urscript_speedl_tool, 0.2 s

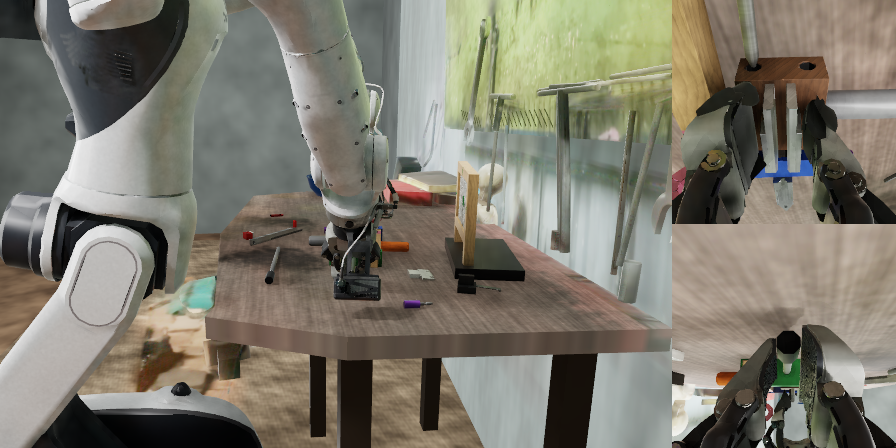R 27 317 924, 3 86 50, -100 0 6, 14. L 29 296 1155, -1 100 -1, -100 -1 7, 25. Camera 336, 0 24 97, 100 0 0

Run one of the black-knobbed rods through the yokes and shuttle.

speedl(in_tool([-0.021, 0.002, 0.011, -0.01, 0.00, 0.01]), a=5) # right
rq_move(255) # right
speedl(in_tool([-0.006, 0.002, 0.000, 0.04, 0.00, 0.05]), a=5) # left
rq_move(255) # left
